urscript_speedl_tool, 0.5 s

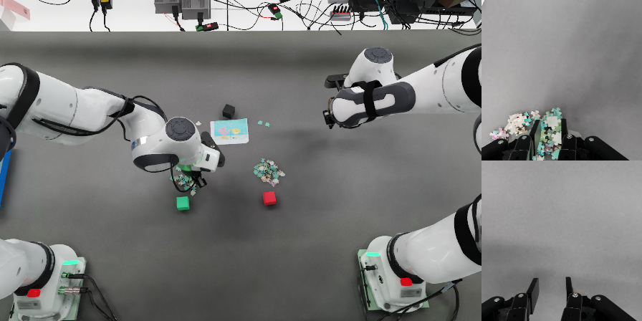R 358 940 549, 0 100 0, 99 0 16, 35. L -140 996 361, -1 100 0, 54 0 -84, 28. Camera 1024, 2 92 40, 100 -2 0

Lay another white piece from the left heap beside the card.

speedl(in_tool([0.000, 0.000, 0.000, 0.00, 0.00, 0.00]), a=5) # right
rq_move(154) # right
speedl(in_tool([-0.001, 0.000, 0.011, 0.00, 0.00, 0.00]), a=5) # left
rq_move(177) # left
